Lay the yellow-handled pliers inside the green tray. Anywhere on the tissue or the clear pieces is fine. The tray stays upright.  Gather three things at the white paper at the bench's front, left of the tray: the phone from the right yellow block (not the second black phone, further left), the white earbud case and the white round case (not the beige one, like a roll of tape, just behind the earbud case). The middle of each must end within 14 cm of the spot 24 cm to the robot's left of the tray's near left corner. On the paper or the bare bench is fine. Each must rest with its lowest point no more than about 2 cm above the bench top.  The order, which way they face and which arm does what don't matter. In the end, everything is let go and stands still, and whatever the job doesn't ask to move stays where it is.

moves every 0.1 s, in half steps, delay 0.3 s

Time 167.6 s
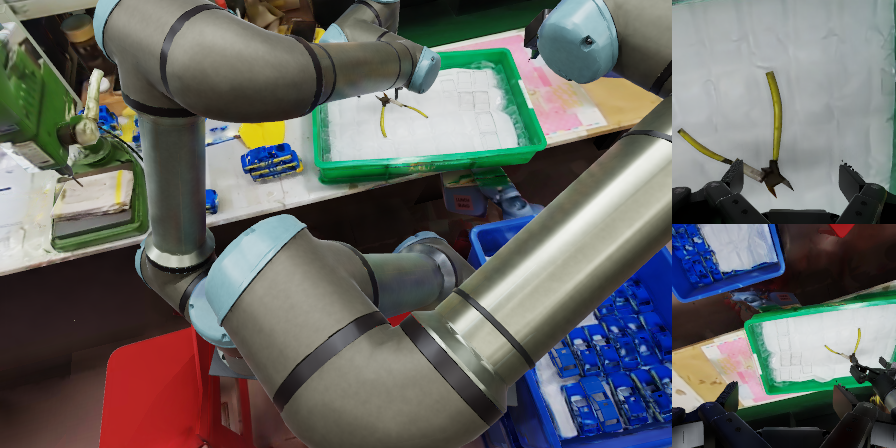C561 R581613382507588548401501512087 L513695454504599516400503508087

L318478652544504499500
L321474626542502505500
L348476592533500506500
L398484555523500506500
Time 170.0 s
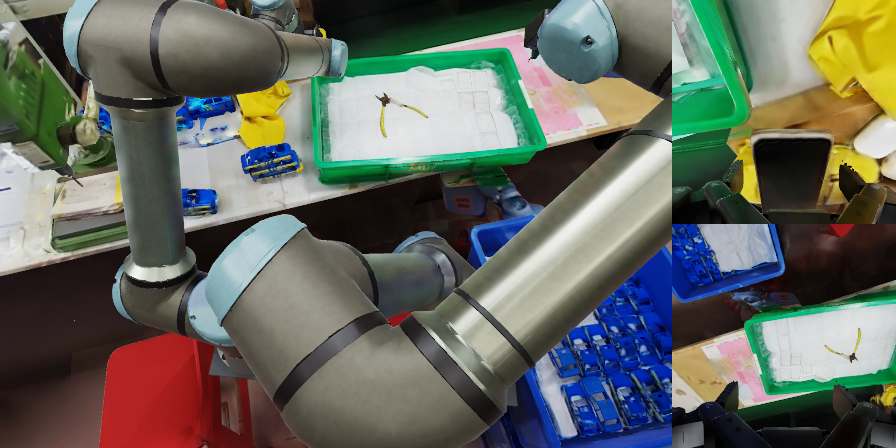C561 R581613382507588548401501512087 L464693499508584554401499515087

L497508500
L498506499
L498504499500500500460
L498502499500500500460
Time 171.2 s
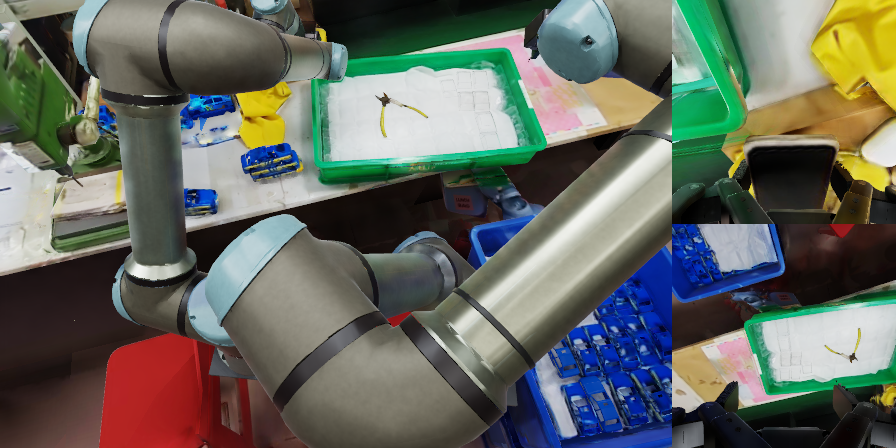C561 R581613382507588548401501512087 L465696500508584554401499515075

L498490496
L498480493
L497472488501500498490
L497470485505502497490
L498474480508504496490
L497474478510504497490
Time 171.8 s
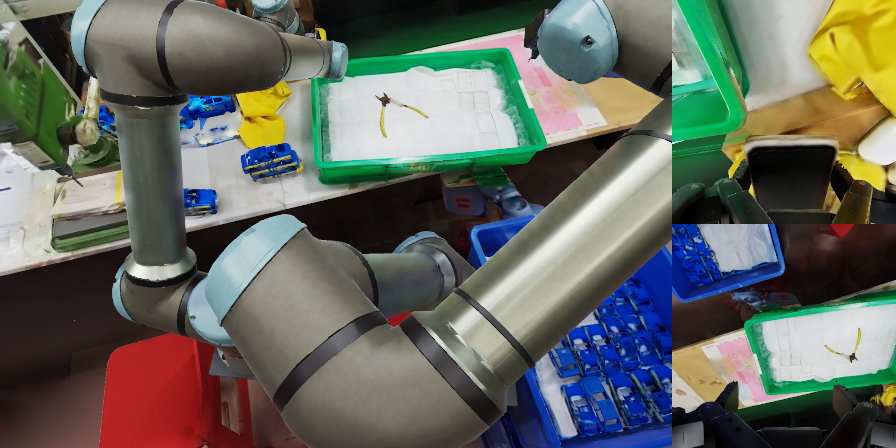C561 R581613382507588548401501512087 L464694499507584554401499515075

L499476476510504497490
L497476475510506497490
L499476476510506497490
L496476476510506497490
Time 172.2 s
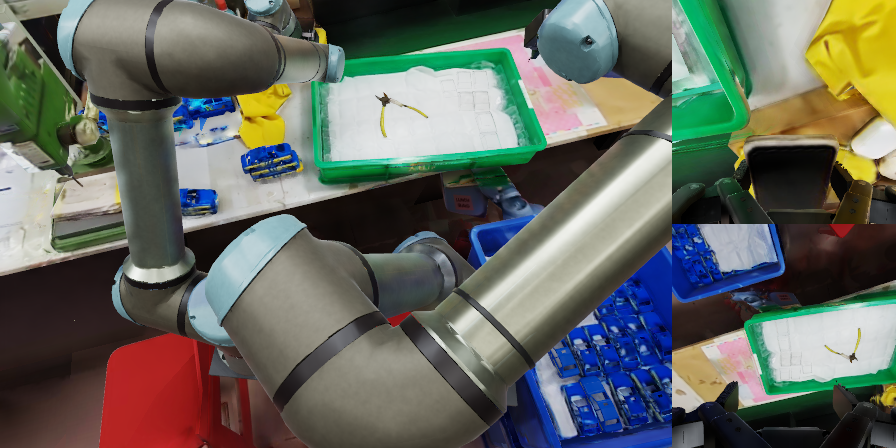C561 R581613382507588548401501512087 L463690495510581558402500517075

L496476476510504497490
L496478476510504497490
L496476476510504497490
L497476478508506496490
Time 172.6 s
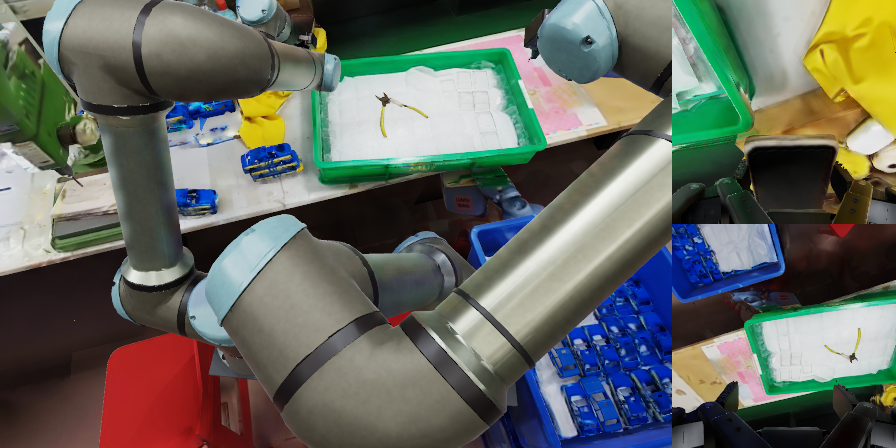C561 R581613382507588548401501512087 L463687491513578561402500521075

L498482486504504498490
L499490494
L500496500
L502494501
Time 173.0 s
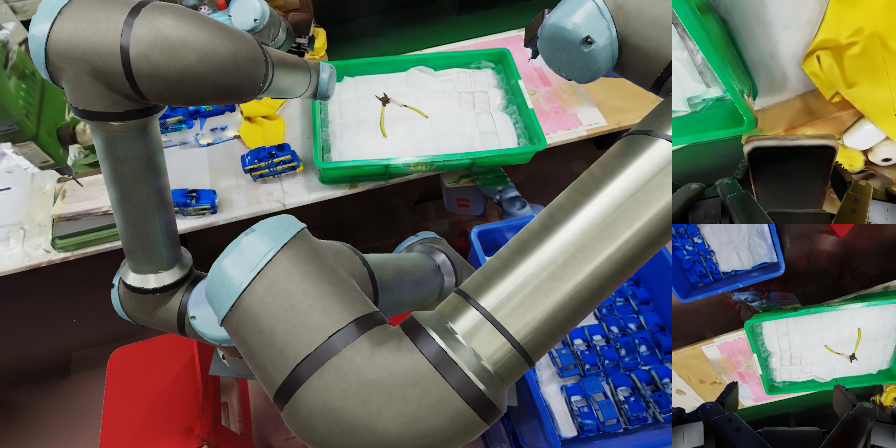C561 R581613382507588548401501512087 L462684487516575564403500524075

L502494501
L500494500
L500496500
hold
hold
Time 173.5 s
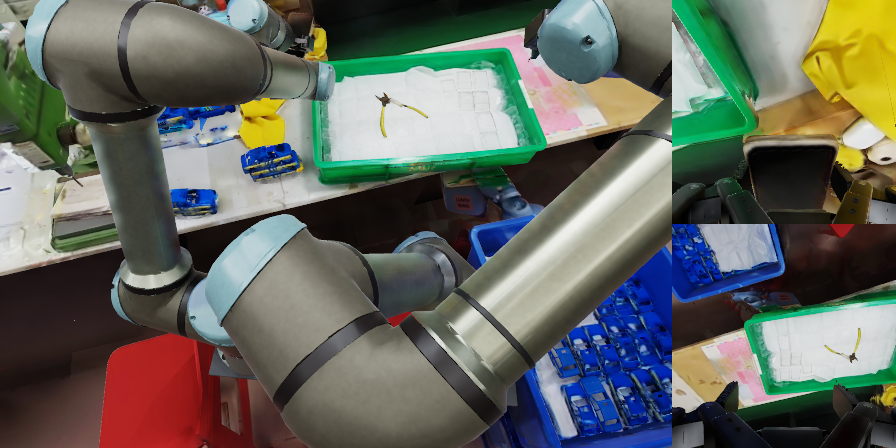C561 R581613382507588548401501512087 L462683487516575564403500524075

hold
L486502492
L450510466
L400520426499498502490
L359528385496498502490
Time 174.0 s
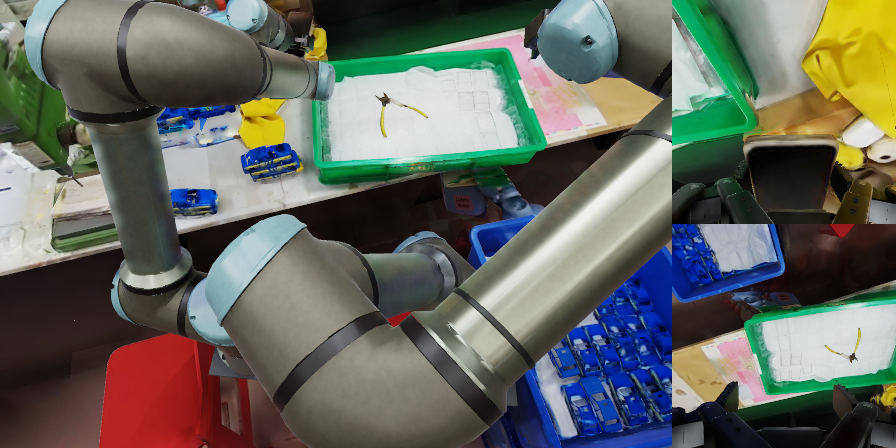C561 R581613382507588548401501512087 L462683487516575565403500524075

L336534350
L332538319496498502490
L344540297497496500490
L367536288
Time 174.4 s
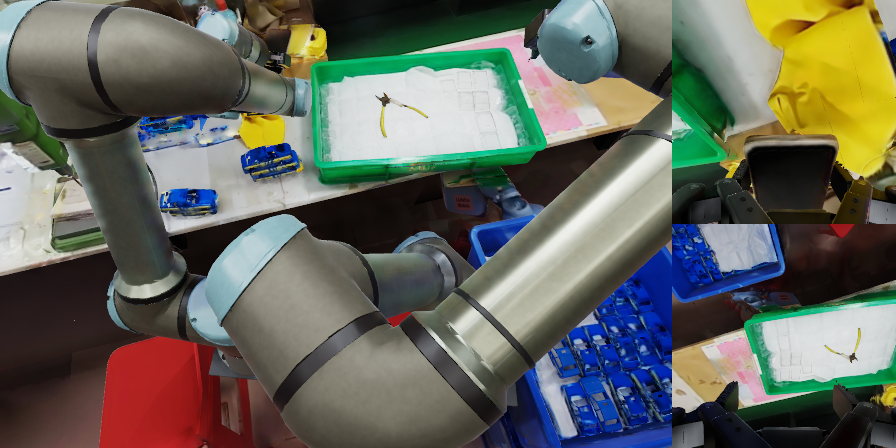C561 R581613382507588548401501512087 L440688469515576563403500523075

L395534294498496499490
L424528315
L452522355
L474512408
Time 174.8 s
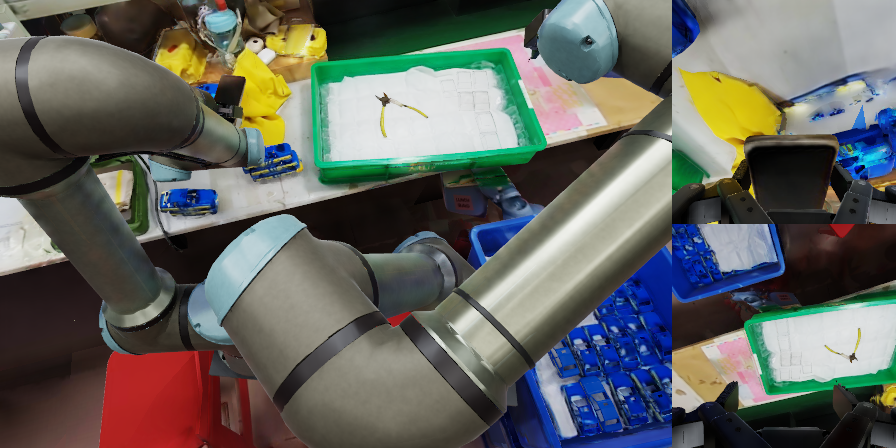C561 R581613382507588548401501512087 L414694431513577563402500521075

L489506459
L497502490
hold
hold
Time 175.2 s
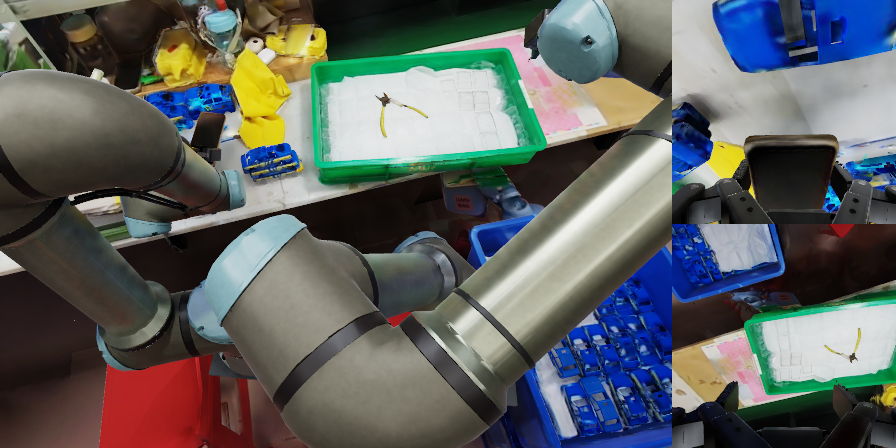C561 R581613382507588548401501512087 L408697411513577563402500520075

hold
L500514497497498500490
L497524498494498501490
L497532498492498501490
L496532499493498502490
L497532500493498502490
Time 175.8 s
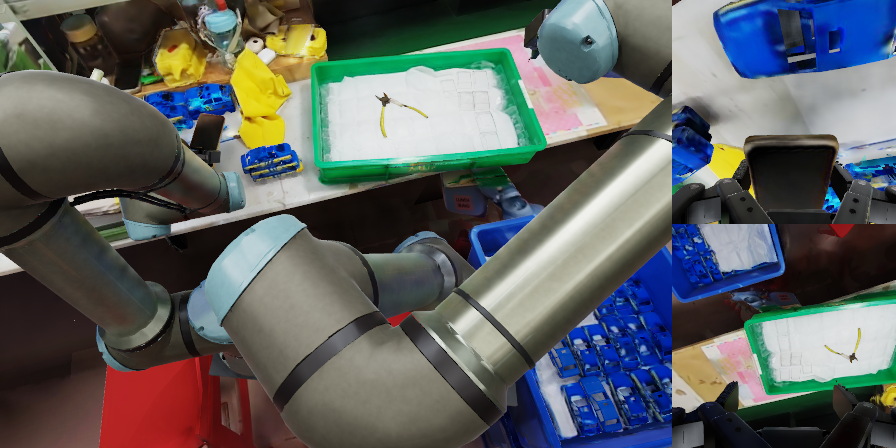C561 R581613382507588548401501512087 L408699411512578562402500519075

L496532499493498502490
L497532498492500501490
L497532498492500501490
L498532499490500503490
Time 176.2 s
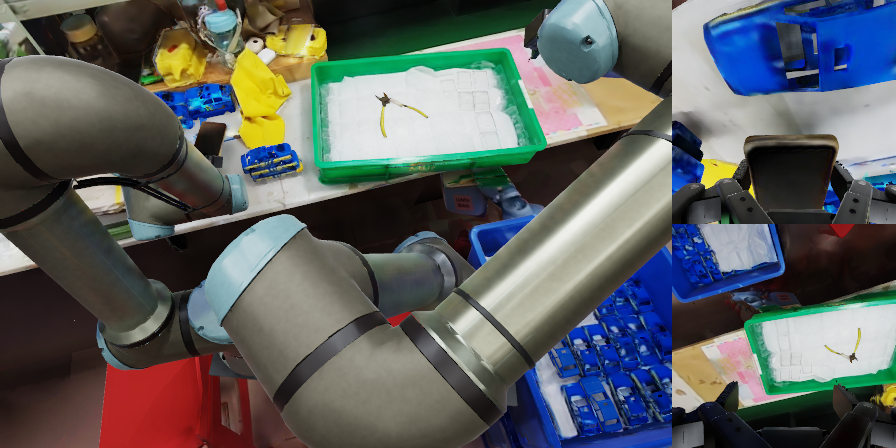C561 R581613382507588548401501512087 L407705411511581558402500518075

L498532499490498503490
L497530500490500503490
L496530499492500501490
L497526500494500501490
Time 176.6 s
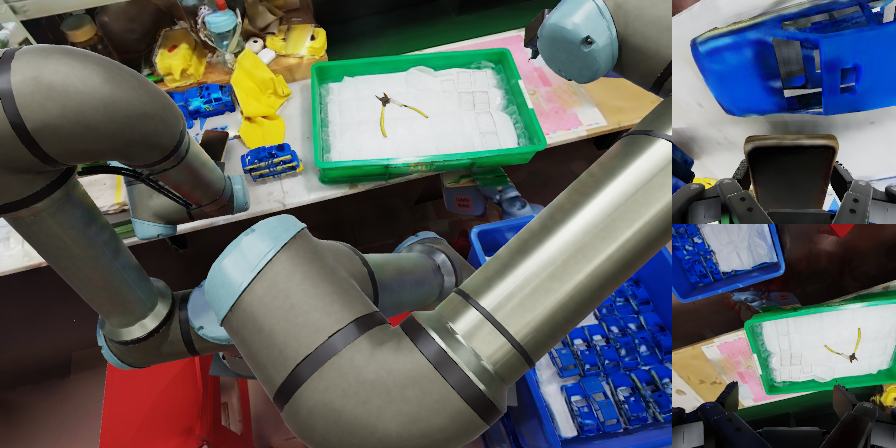C561 R581613382507588548401501512087 L407710410510584554402500518075

L498522499
L499510502500500500514
L500504500500500500513
L500500500500500500513
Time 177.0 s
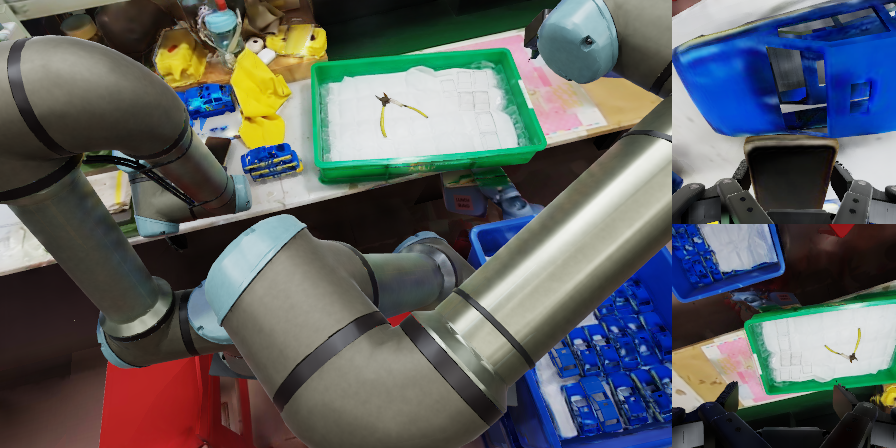C561 R581613382507588548401501512087 L406715410509586551402500518075

L500500500500500500509
hold
hold
hold
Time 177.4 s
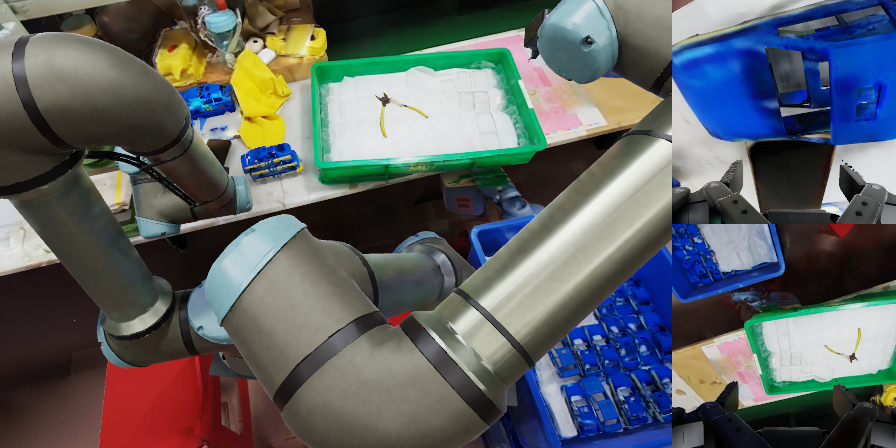C561 R581613382507588548401501512087 L406716410509586551402500518087

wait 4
L500490500
L500480500
L499468502
L500468503500496500500
L499466504503490500500
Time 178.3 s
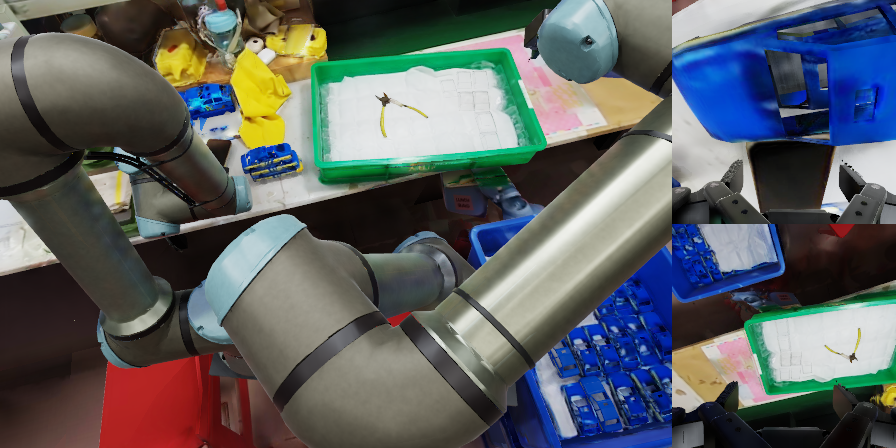C561 R581613382507588548401501512087 L406714410509586550402500518087

L499468504504486501500
L498470503506482499490
L498470503507478501490
L498470503507476501485
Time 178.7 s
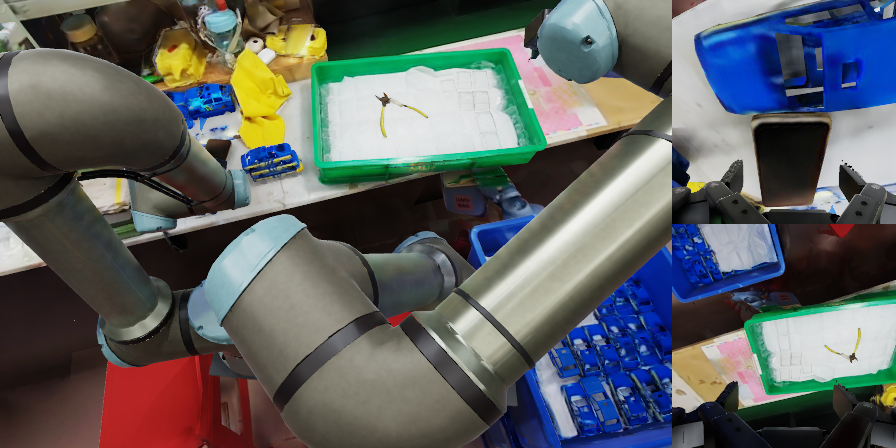C561 R581613382507588548401501512087 L406709410507585552401500513087

L498468503507474501494
L499468504507474501489
L498470503507474501494
L498470503507476501489
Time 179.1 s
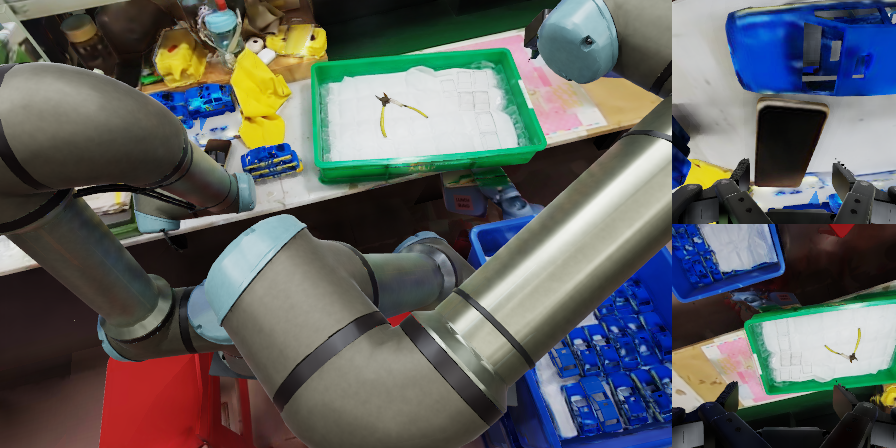C561 R581613382507588548401501512087 L406703411499583556400499499072

L496468505507476501495
L499480502506484499495
L500492500503492500500
hold
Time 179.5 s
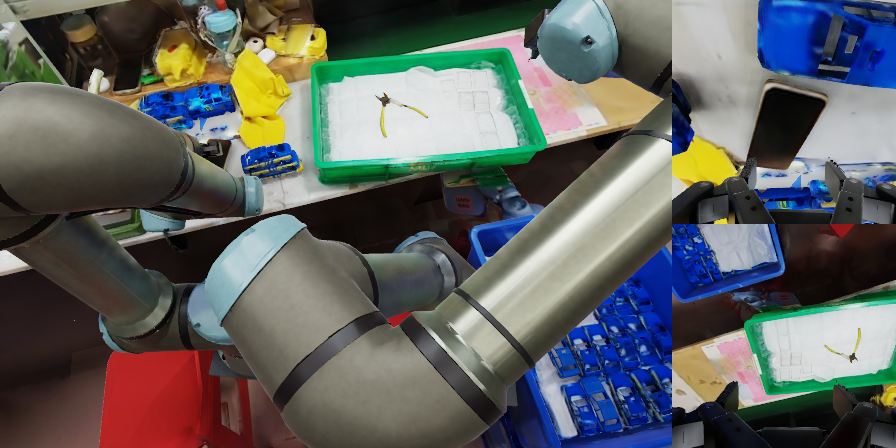C561 R581613382507588548401501512087 L405698412490581558402500483061

hold
hold
hold
L494500508
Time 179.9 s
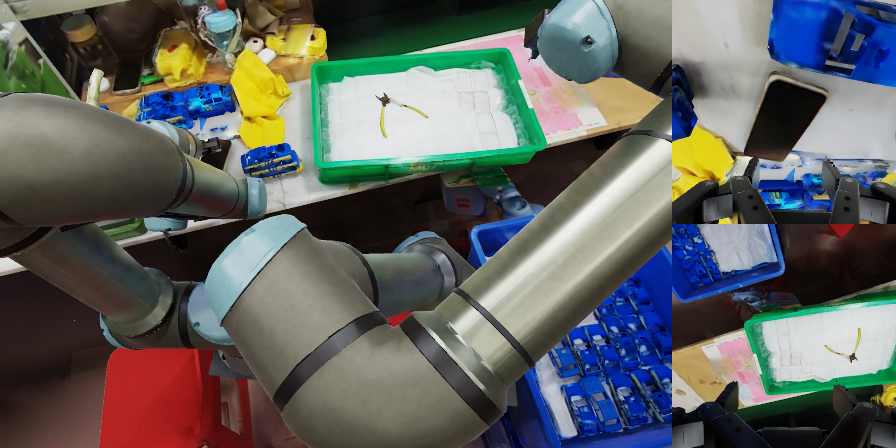C561 R581613382507588548401501512087 L405696412488580559402500479061

L478494531499490502500
L455488566500480503500
L429482599502466504500
L403482622503458502500
L382480636505450504500
L364482643505446507500
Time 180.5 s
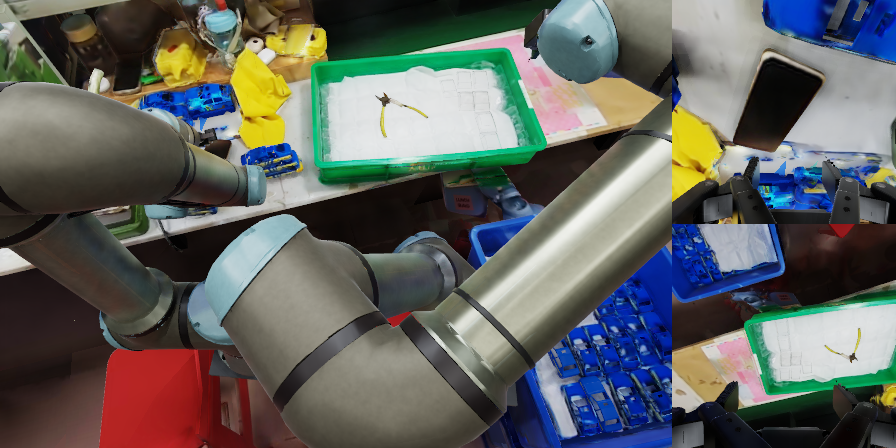C561 R581613382507588548401501512087 L398695422480580557405499469061

L350484641507444508500
L339488635508444509500
L336492623511444509500
L339496607511446511500
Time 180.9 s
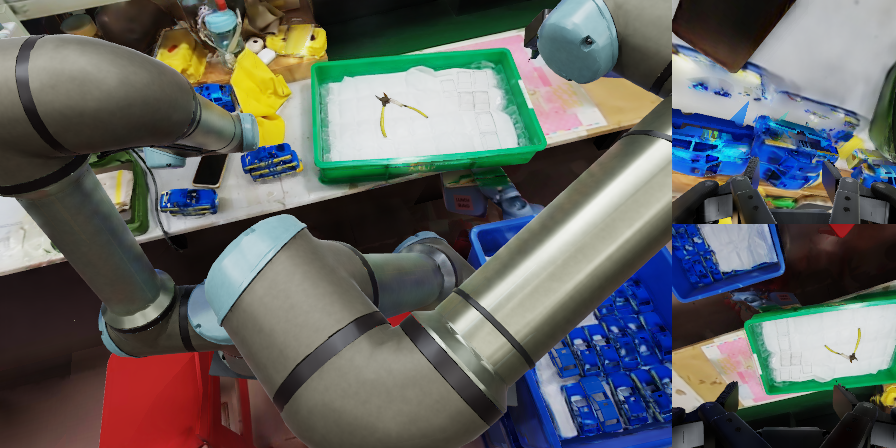C561 R581613382507588548401501512087 L375691447460577550420497440061

L346500588511450511500
L361502569510456510500
L386504550509464507500
L413502536508472506500
